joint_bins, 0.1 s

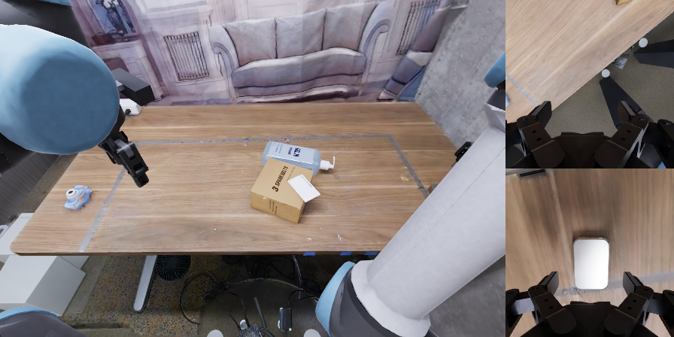R joints -230 -69 107 -128 -90 50, 466 -596 77, 0 0 -100, -99 17 0, 85. L joints -204 -117 117 -90 -89 17, 328 253 308, 1 1 -100, -66 -75 -1, 85. Camera 23 14 633, 68 1 -73, -1 -100 -2

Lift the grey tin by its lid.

127 130 128 126 128 127 255 128 128 128 128 128 128 255
